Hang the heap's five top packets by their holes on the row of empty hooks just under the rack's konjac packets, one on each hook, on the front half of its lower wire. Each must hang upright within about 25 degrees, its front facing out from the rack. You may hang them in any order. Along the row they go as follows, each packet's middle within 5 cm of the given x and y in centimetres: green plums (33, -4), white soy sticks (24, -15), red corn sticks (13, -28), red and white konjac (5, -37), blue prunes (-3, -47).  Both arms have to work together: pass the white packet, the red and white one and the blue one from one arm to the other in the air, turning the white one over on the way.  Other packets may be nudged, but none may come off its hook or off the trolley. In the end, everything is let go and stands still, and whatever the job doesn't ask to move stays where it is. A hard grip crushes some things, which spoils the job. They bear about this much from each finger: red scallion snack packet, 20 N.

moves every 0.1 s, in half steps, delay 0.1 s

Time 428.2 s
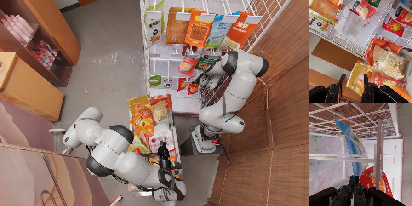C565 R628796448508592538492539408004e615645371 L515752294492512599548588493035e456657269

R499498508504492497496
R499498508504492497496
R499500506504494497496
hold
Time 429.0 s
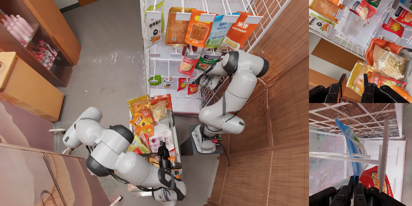C565 R628796449508591540496540409004e617646372 L515752294492512599548588493035e456657269

hold
R500498500500500500518
R500498500500500500518
R500498500500500500517
R498500498498500502508
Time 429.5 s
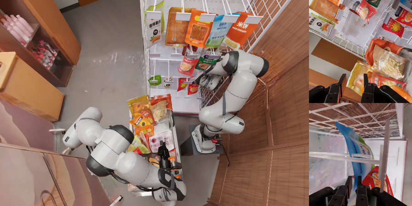C565 R628796449508591540496541409022e617646372 L515752294492512599548588493035e456657269

R497500496
R499500496
R499500496
R499502494
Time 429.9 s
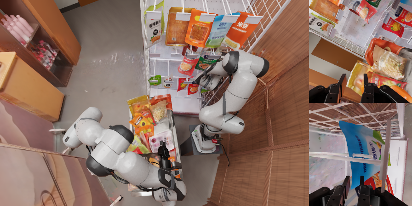C565 R628796449508591541496541409022e617646372 L515752294492512599548588493035e456657269

R497502494
R497502494
R497500496
hold
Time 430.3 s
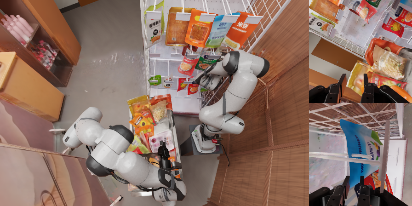C565 R628796449507591540496540409022e617646372 L515752294492512599548588493035e456657269

hold
R497482492
R496466486
R496456468
